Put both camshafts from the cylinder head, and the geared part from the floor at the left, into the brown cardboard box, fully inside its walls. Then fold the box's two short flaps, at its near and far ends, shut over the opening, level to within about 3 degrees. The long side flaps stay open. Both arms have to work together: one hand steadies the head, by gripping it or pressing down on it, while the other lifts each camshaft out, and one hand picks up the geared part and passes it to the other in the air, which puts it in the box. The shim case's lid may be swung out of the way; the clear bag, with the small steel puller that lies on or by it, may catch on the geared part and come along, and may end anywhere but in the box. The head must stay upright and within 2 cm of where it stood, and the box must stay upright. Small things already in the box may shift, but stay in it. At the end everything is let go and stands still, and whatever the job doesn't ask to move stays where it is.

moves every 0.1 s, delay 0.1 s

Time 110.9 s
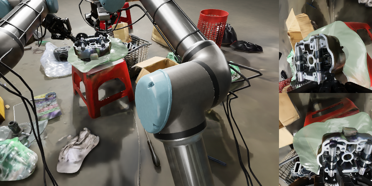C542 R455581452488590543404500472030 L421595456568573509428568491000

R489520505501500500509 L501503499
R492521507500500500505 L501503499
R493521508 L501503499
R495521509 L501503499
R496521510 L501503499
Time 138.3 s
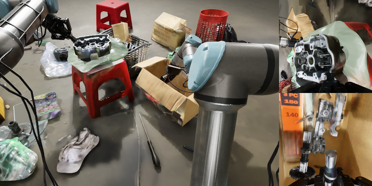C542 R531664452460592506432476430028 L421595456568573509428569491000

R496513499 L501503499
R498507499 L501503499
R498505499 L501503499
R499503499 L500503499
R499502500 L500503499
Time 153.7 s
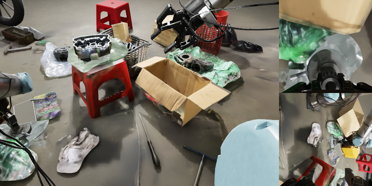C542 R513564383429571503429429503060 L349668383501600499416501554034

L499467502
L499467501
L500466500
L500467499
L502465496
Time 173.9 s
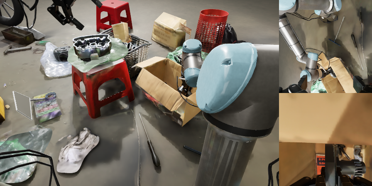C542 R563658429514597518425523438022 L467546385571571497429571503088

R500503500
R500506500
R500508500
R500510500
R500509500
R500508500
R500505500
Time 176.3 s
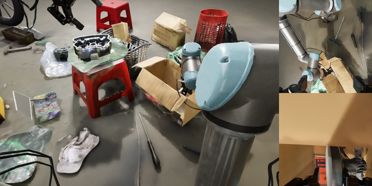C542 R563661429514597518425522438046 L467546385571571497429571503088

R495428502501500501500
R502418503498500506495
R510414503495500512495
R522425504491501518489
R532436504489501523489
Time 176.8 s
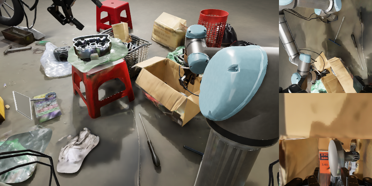C542 R563642430510598516424518437045 L467546385571571497429571503088

R538447504487502527485
R542455504486502529487
R544461504486502530484
R545463505486502530487
R546463505486503530484
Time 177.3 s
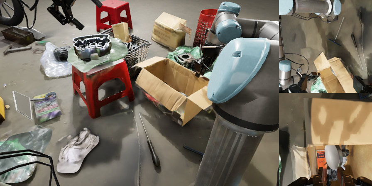C542 R574626431484599501422488438030 L467546385571571497429571503088

R546464505485503530487
R546464505485503530485
R547464505485502530488
R546464505485502530484
R546464505486502530488
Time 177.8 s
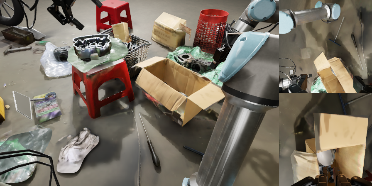C542 R588616433454588486430455445014 L467546385571571497429571503088

R541469505487502527488
R535473504489502523490
R524482503493502516494
R515489502496501510500
R508494501498501505500
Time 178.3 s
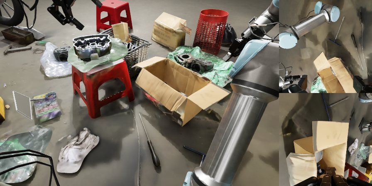C542 R599607434433571477444432453002 L467546385571571497429571503088

R504497501
R502499501
hold
hold
hold
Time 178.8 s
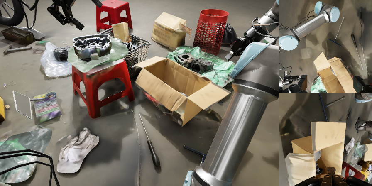C542 R601606434431568476446429455001 L467546385571571497429571503088

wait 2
R503513497498500503500
R510545489492501509500
R516585477486502518500
R519617462481503526500
R515600466484503523500
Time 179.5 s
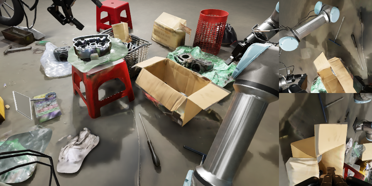C542 R603615432427562473450424459001 L467546385571571497429571503088

R510600459484503525500
R504580463487503521500
R502557472490503515500
R500536481494502510500
R499520489496501505500
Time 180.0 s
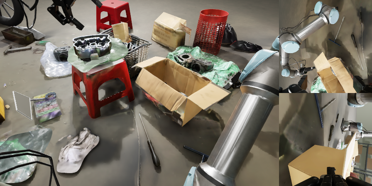C542 R606642422414539467468409474001 L467546385571571497429571503088

R499510494498501503500
R499505497
R500502498
hold
hold
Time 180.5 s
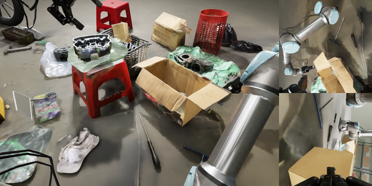C542 R606646420412535467471407476001 L467546385571571497429571503088

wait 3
R495500497
R491500493
R486499490
R483497488
R482494486
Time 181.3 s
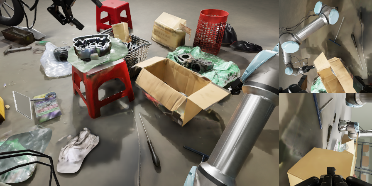C542 R605647418412535468472407477001 L467546385571571497429571503088

R483490485
R488478487
R493467490
R494458495
R494452500
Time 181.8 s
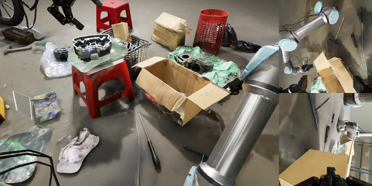C542 R601642414412535468472407477001 L467546385571571497429571503088

R492451507
R488451513
R484456519502499498500
R481460522502499497500
R481468522503499497500
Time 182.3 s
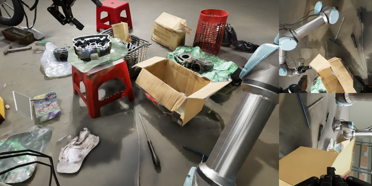C542 R598629417412535467471407477001 L467546385571571497429571503088

R481475521503500497500
R482482519503500496500
R482486518504500495500
R482489516505500494500
R481491516506500493500
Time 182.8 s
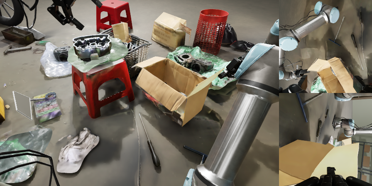C542 R593622422414539468468409474001 L467546385571571497429571503088

R481493515507500492500
R480495514507500491500
R479497513507500491500
R478499513508500490500
R478500512508500490500
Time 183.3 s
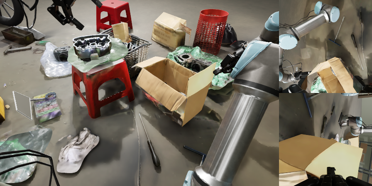C542 R588621427417548471461413468001 L467546385571571497429571503088

R478501512508500490500
R478503511508500490500
R478504511508500490500
R479506511508499491500
R479507511508499491500
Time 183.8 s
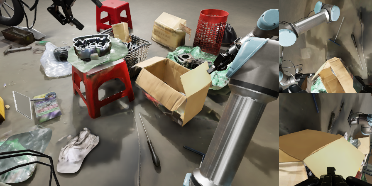C542 R581622430422558476453421461001 L467546385571571497429571503088

R480508511507499492500
R481509511507500492500
R485507508505500494500
R486507507505500494500
R488508506504500495500
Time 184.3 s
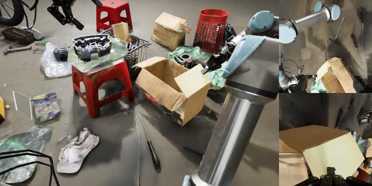C542 R576625433427566480447428456001 L467546385571571497429571503088

R489508506504500495500
R490508505504500495500
R491508505503500496500
R491508505503500496500
R492508504503500497500
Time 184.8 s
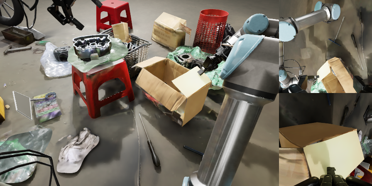C542 R573628435430570482444432453001 L467546385571571497429571503088

R493507504503500497500
R494507503502499497500
R494506503502499497500
R495505502
R495505502
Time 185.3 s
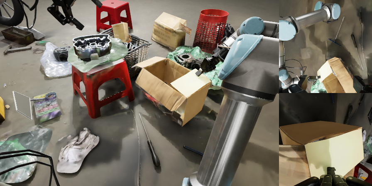C542 R571630436432572484442434452001 L467546385571571497429571503088

R496504502
R496503501501500498500
R497503501
R497503501
R497502501502500499500
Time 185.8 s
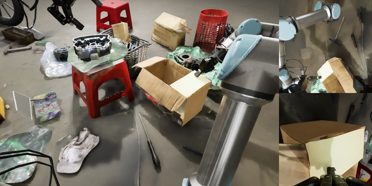C542 R570632437433573484441436451001 L467546385571571497429571503088

R497502501
R497502501
R497502501
R497502501501500499500
R497502501
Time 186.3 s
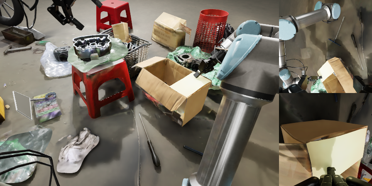C542 R570633437434573485441436451001 L467546385571571497429571503088

R497501502501500498500
R497501502
R497502501
R497501501
R497501501
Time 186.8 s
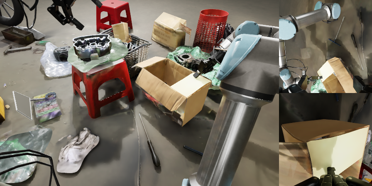C542 R569634437435574486440437450000 L467546385571571497429571503088

R497501501
R497501500
R497501500
R498500500
R498500500
R498500500
R497489506501500501500
R496478512
R493463528502503504500
R492451542502505507500
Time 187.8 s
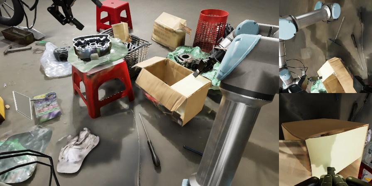C542 R569632438434574486440438450000 L467546385571571497429571503088

R490444554502506509500
R489441562502507510500
R488440566502507511500
R488440568502508511500
R489447559502507510500
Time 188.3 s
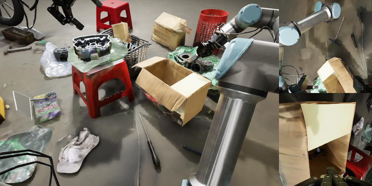C542 R566616454427568492442433453000 L467546385571571497429571503088

R490455551502506509500
R493469534501504506500
R495481521501502504500
R496490511
R497495506
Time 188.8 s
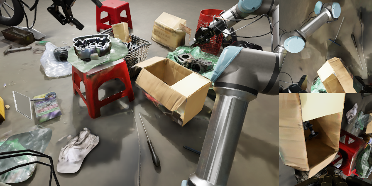C542 R564604468422562497445429455000 L467546385571571497429571503088

R498497503
R498498502
hold
hold
hold
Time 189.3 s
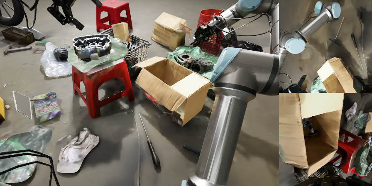C542 R563603469421562497446429455000 L467546385571571497429571503088

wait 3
R499504502499501500500
R496512511497503500500
R490524524494507500500
R482538539490510501500
R473552552487514501500
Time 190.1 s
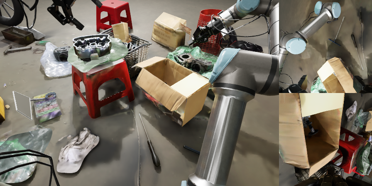C542 R562606471421562498445428458000 L467546385571571497429571503088

R465565561484516502500
R457575566482518503500
R450581566480519504500
R446583563480519504500
R445581556480519505500
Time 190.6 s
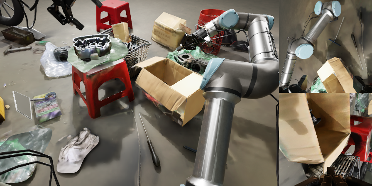C542 R551625489420560501441422480000 L467546385571571497429571503088

R448575548482517505500
R454564537485514504500
R465548527488510503500
R477532517492506502500
R486518509495504502500
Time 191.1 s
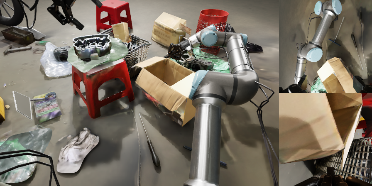C542 R537646502418557504443418503000 L467546385571571497429571503088

R493509505498502501500
R497504502
R498503501
hold
hold
